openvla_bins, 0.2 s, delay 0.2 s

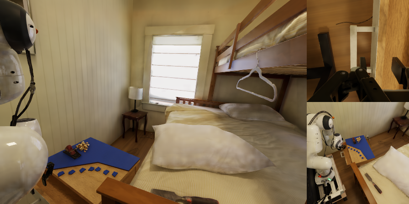R -538 400 580, -8 96 27, 45 -21 87, 42. Camera 538, 7 -97 -24

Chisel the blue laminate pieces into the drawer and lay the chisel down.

155 92 127 129 123 133 123
